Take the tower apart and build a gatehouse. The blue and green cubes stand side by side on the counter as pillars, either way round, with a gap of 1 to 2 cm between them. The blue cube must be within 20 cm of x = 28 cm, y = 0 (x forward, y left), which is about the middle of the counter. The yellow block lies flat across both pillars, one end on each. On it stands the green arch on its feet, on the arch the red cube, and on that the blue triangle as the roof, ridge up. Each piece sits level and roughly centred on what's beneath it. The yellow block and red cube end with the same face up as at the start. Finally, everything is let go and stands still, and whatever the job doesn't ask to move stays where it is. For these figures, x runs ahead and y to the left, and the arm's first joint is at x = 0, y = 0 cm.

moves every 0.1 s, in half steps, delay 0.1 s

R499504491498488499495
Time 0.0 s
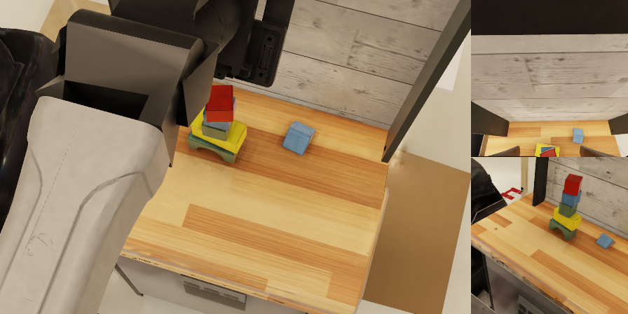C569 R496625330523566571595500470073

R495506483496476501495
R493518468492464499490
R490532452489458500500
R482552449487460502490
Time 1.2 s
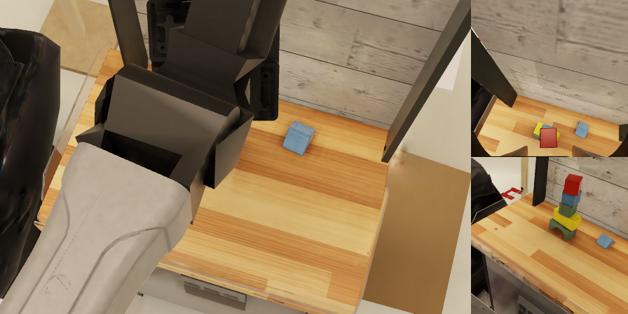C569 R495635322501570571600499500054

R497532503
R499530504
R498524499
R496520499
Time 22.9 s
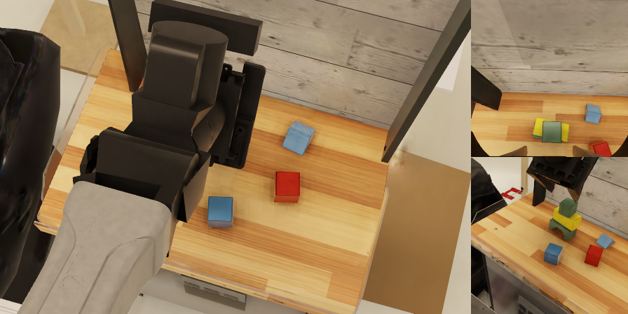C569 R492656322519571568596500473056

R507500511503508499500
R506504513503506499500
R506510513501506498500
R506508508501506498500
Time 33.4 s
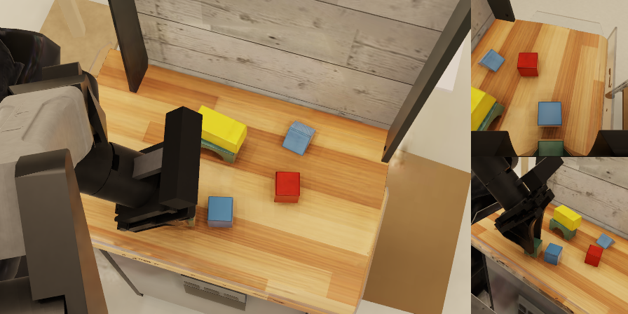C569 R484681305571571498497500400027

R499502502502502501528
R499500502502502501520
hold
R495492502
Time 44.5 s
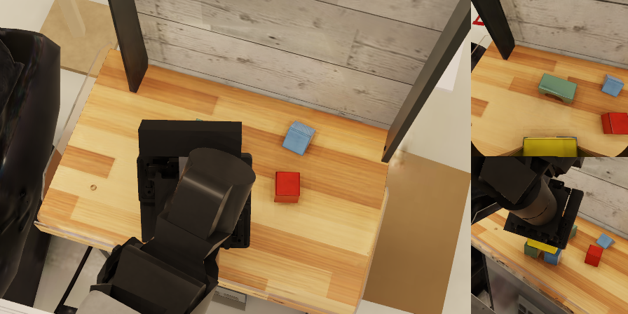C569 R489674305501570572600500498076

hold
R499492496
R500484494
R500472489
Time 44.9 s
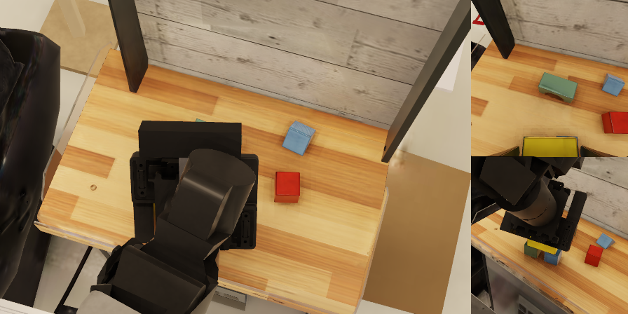C569 R489674304501570571600500498075

R499462485
R499450485
R498446482
R497448501495512502500
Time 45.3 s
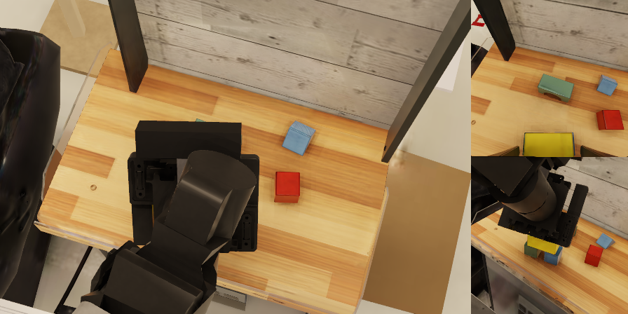C569 R489668303503569572600499497075

R497450520490526505500
R501462549487536506500
R508474567485544505500
R518484564490544503500
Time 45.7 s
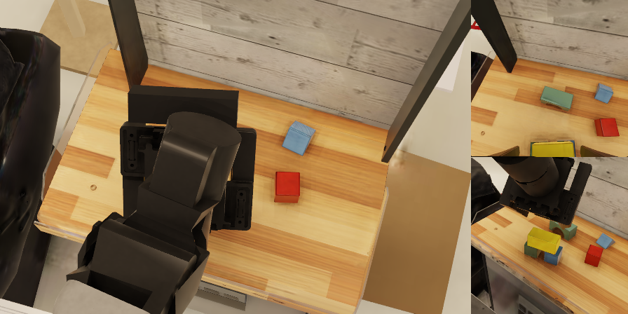C569 R487663309506574567600501490075

R523498561496544501500
R526506558501540498500
R523512555503534497500
R518510551503528497500
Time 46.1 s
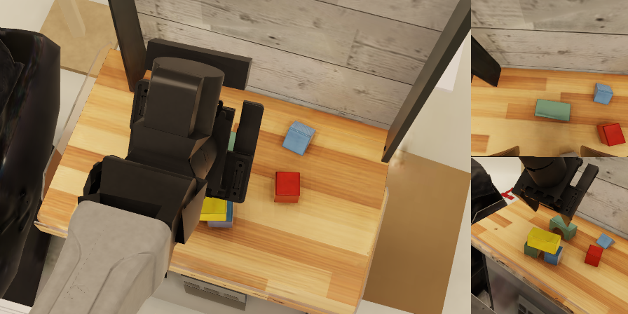C569 R489668316515579560597501475075

R517500548508524496500
R515494546508520496500
R512486538510516495500
R510486531510512495500
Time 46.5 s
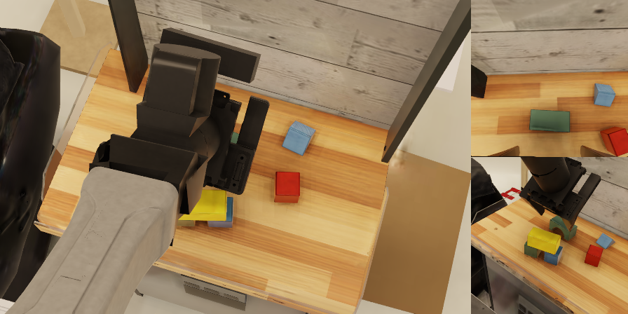C569 R490671320520579558594500467075

R508490526510508497500
R508496524508506496500
R508504520503506497500
R507508517503506497500
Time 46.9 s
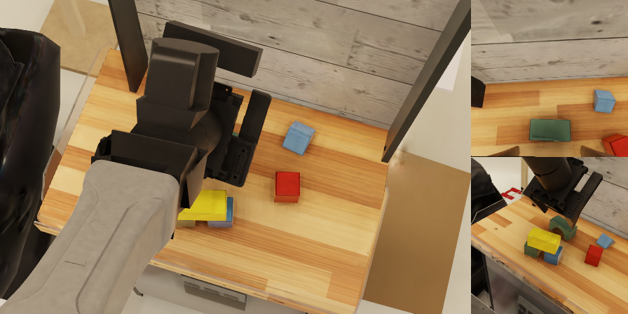C569 R491672323521577560594501466075

R506506513
R505500510
R502498505
hold
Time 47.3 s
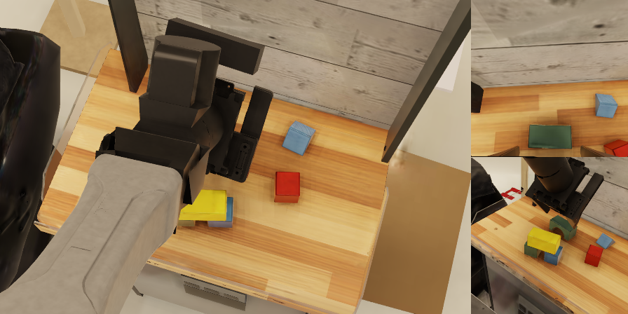C569 R491672324522576561594500466075

hold
hold
hold
hold
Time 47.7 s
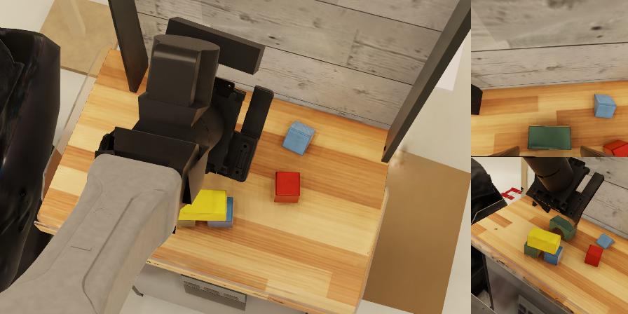C569 R492672324523576560593500464075

hold
R502516505
R503530510
R503538514
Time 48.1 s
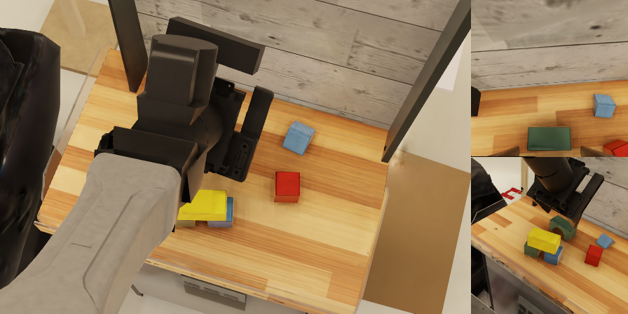C569 R492674325524577560593500463075

R505536515
R506522519
R507514522506502500500
R506508519506502500495
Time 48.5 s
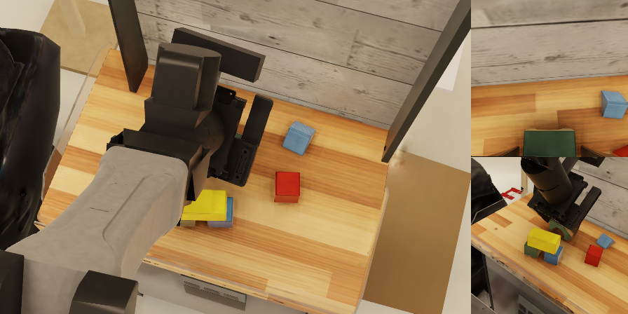C569 R492680326524578558593499463075

R505506515504500499495
R505502510504500499490
R504500506503500499490
R503498503503500499495
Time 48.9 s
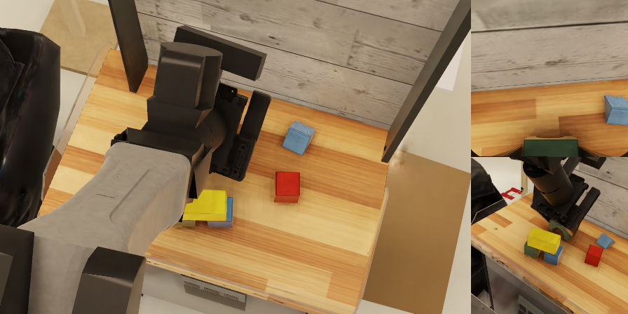C569 R492681327524577559593500463061

R504500501502500501490
R504498501502500501495
R502498501500500500495
R500488500500498500495
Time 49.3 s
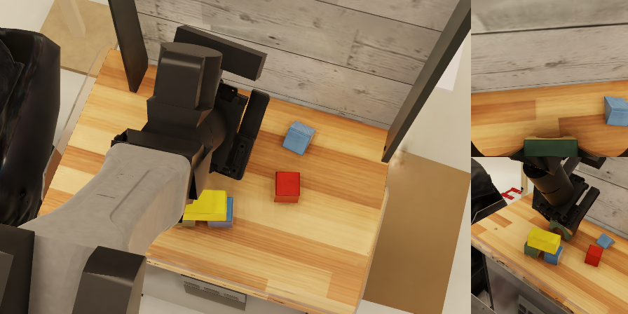C569 R492681328524576560593500463061

R500478500500498500505
R499458496
R496440492
R497442497
R499456504
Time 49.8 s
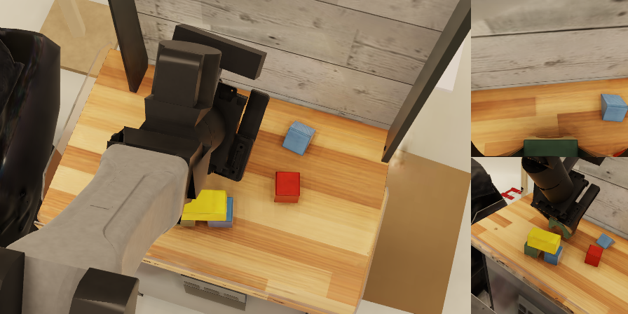C569 R492676327524576560593500463061

R498480499
R499490496
R501488498
R500486500
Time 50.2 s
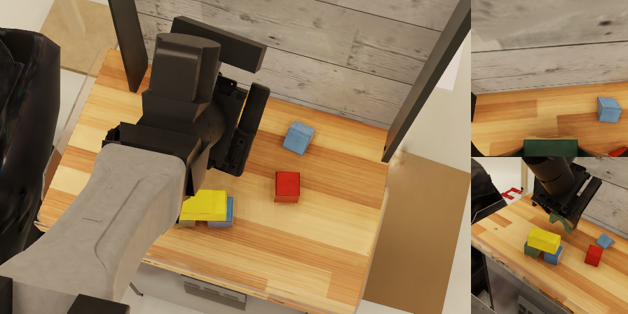C569 R492676326524577559593500463061

R499486504
R500486506
R501488504
R501494503
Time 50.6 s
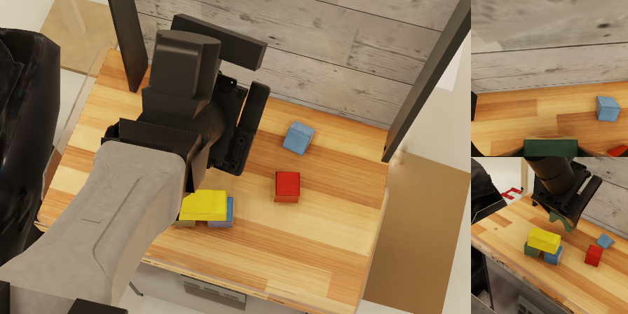C569 R492674327524577559593500463061

R499498502
hold
hold
R498494493500490500500
R497486484500480500500
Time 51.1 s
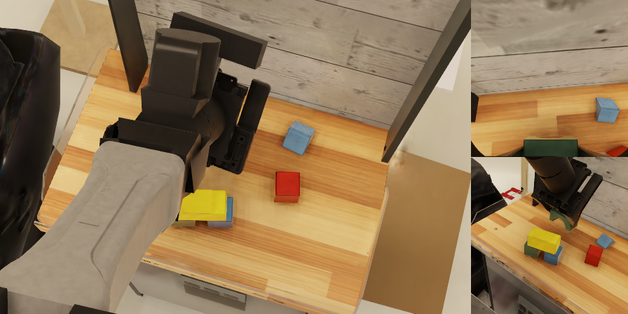C569 R492674327524577560593500463061

R493468466500470500500
R492460450498466499500
R484452426496462499500
R478450407491460501500
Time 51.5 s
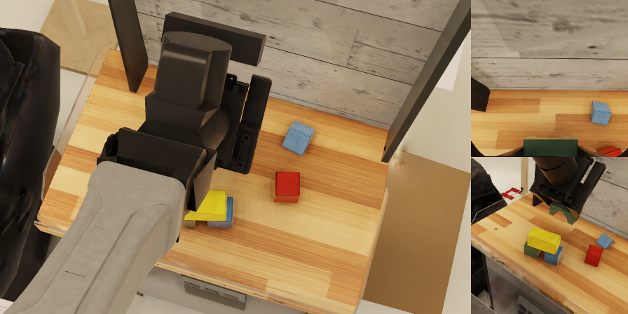C569 R492665322517573566597499476061

R476480406489464502500
R475510417486470503500
R476532432486474503500
R477544441485478505500
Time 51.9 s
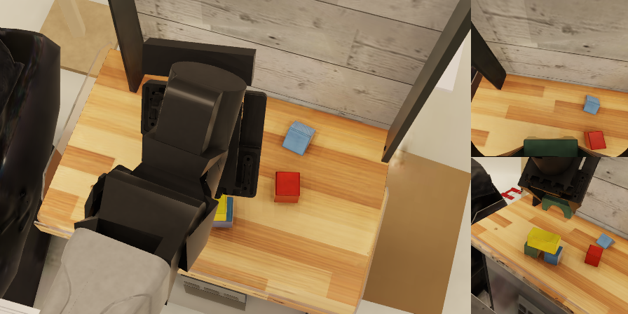C569 R491658312509572569599498490061

R482542449485484505500
R484534460490486505500
R489528473492490504500
R490530480492494504500
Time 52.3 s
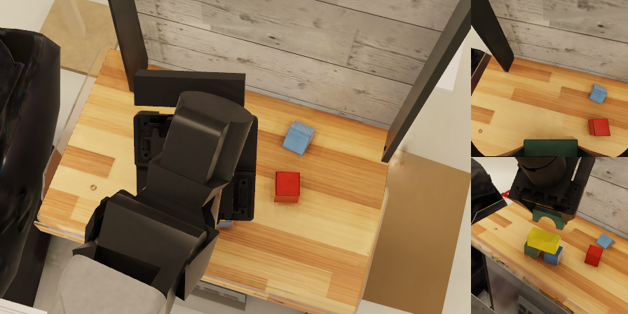C569 R490661307504574567600498496061

R493536485492496504500
R494540487494498504500
R495542490495498502500
R498530495
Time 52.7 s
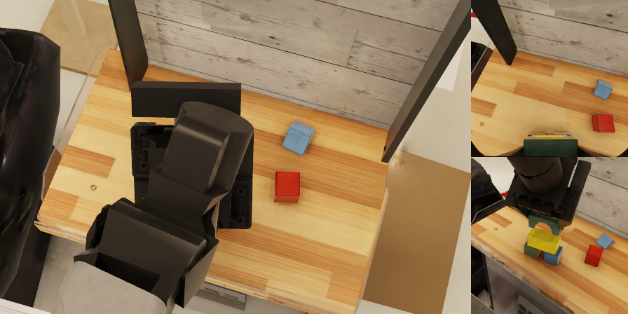C569 R488664305502576565600500498061

R502520501
R503514503
R501514503
R500516500
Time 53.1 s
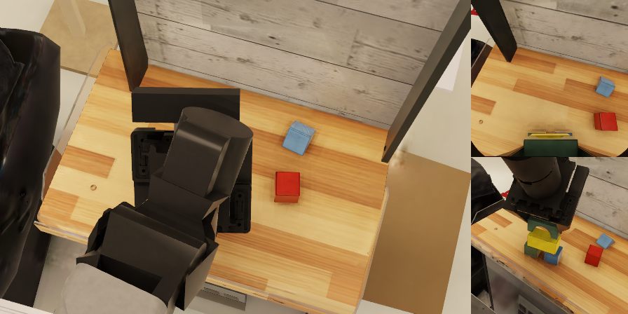C569 R489664305502576565600499498061

R500516500
R500514500
R500510500
R502504501
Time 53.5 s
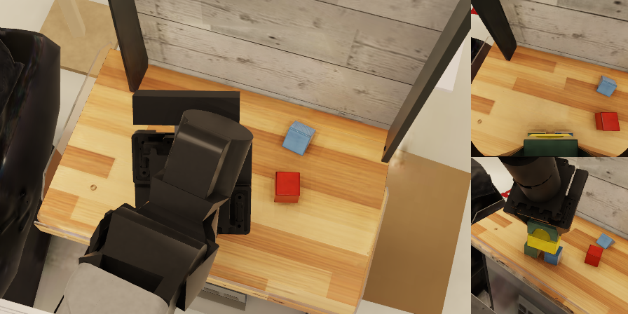C569 R488666305502576564600499498061

hold
hold
hold
hold
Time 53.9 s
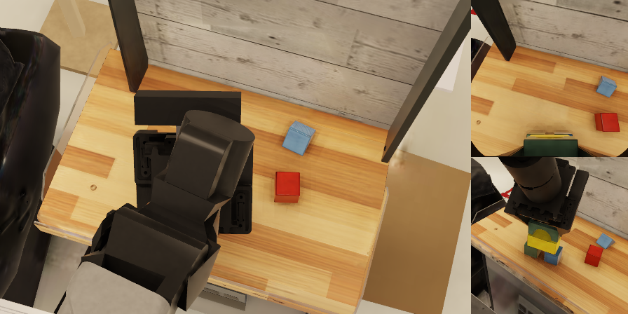C569 R489666305502576565600499498062

R498502499499500502514
R498504499499500502514
R498502499500500500511
hold
R499492496
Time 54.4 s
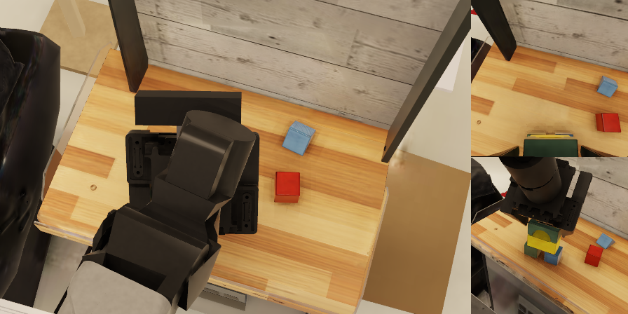C569 R489667305501576565600500498074

R501484492
R500472487
R500460483
R498450482
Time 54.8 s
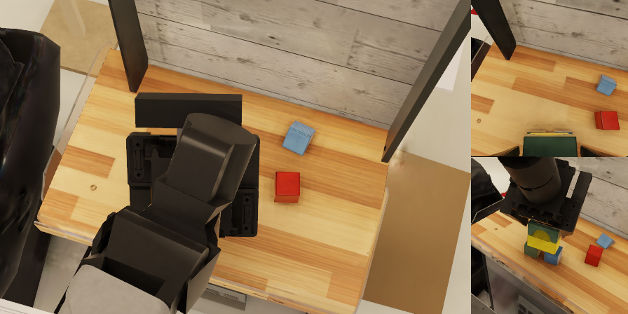C569 R489665304502576565600500498074

R498444482
R514442484500500500495
R533442484501500503495
R556450492502500501490
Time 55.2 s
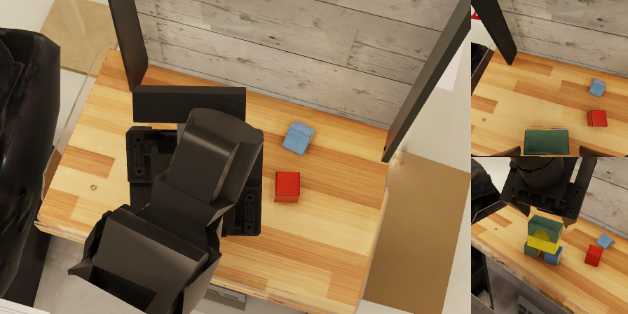C569 R492657302504574567600499496066

R565458502502496501495
R561470509501492503495
R559494515504490501496
R556514522506490500493
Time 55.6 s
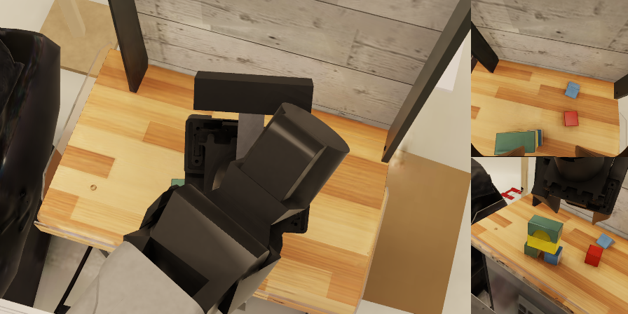C569 R505653303505574567600500493057

R558532527507490498500
R544520526508492496507
R532530524509494493500
R520536522511494493500
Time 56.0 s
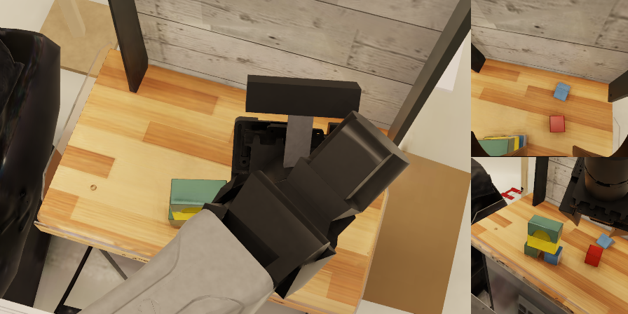C569 R512659306502573568600501495055

R515548518508496496500
R514546515505498498500
R515530518506498494500
R517520519508500494500
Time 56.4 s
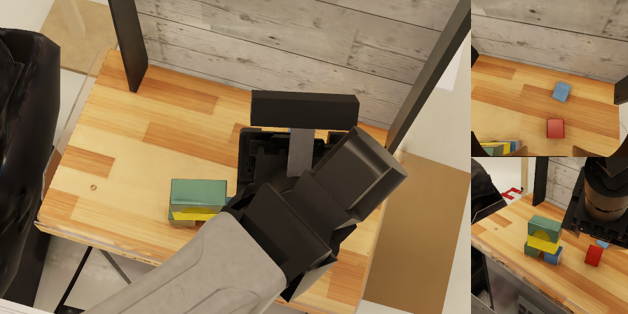C569 R512667307501573569600502496055

R514510515506500494500
R510510514506500496500
R507510511
R504514512
